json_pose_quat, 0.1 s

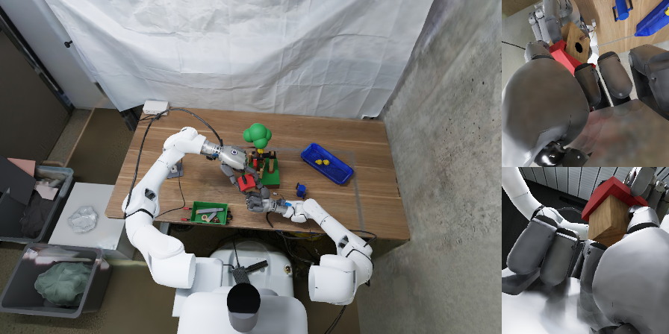R 406 41 275, 14 35 93, 31 -91 29, 38, tips -32 -143 236, -30 -191 237, -7 -141 131, 15 -145 126, 32 -145 125. L 405 51 294, -27 -38 -89, 31 -90 29, 59, tips -54 127 240, -54 198 240, -17 134 146, 1 139 144, 16 149 121. Camera -128 5 1299, 51 3 -86, 8 -100 2
{"right": {"position": [0.406, 0.041, 0.275], "rotation": [0.142, -0.097, -0.164, -0.971], "gripper": 0.038, "thumb": [-0.032, -0.143, 0.236], "index": [-0.030, -0.191, 0.237], "middle": [-0.007, -0.141, 0.131], "ring": [0.015, -0.145, 0.126], "little": [0.032, -0.145, 0.125]}, "left": {"position": [0.405, 0.051, 0.294], "rotation": [0.174, 0.962, 0.134, -0.164], "gripper": 0.059, "thumb": [-0.054, 0.127, 0.240], "index": [-0.054, 0.198, 0.240], "middle": [-0.017, 0.134, 0.146], "ring": [0.001, 0.139, 0.144], "little": [0.016, 0.149, 0.121]}}

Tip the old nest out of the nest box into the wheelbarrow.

{"right": {"position": [0.406, 0.041, 0.276], "rotation": [0.141, -0.097, -0.164, -0.971], "gripper": 0.000, "thumb": [-0.032, -0.142, 0.236], "index": [-0.029, -0.191, 0.237], "little": [0.032, -0.144, 0.125]}, "left": {"rotation": [0.174, 0.962, 0.134, -0.163], "gripper": 0.015}}
